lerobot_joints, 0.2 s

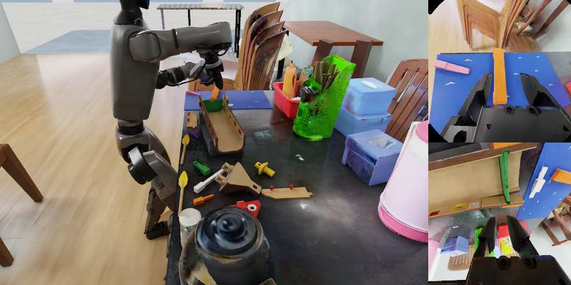R joints -107 -38 97 -22 -9 30 69, 274 -11 158, 32 -1 -95, 36 92 11, 18. L joints -29 -2 13 3 -35 21 58, 346 220 84, 59 55 -60, 79 -54 28, 49. Camera -124 -886 519, 33 78 -54, 92 -39 0
{"right_j1.pos": -107.4, "right_j2.pos": -38.2, "right_j3.pos": 96.7, "right_j4.pos": -21.7, "right_j5.pos": -8.9, "right_j6.pos": 30.4, "right_j7.pos": 69.4, "right_grip.pos": 22, "left_j1.pos": -29.2, "left_j2.pos": -2.2, "left_j3.pos": 13.2, "left_j4.pos": 3.3, "left_j5.pos": -34.6, "left_j6.pos": 20.9, "left_j7.pos": 57.6, "left_grip.pos": 59}

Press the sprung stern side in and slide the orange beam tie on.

{"right_j1.pos": -107.4, "right_j2.pos": -38.2, "right_j3.pos": 96.7, "right_j4.pos": -21.7, "right_j5.pos": -8.9, "right_j6.pos": 30.4, "right_j7.pos": 69.4, "right_grip.pos": 23, "left_j1.pos": -32.8, "left_j2.pos": -2.3, "left_j3.pos": 11.7, "left_j4.pos": 7.2, "left_j5.pos": -35.0, "left_j6.pos": 23.1, "left_j7.pos": 61.4, "left_grip.pos": 58}
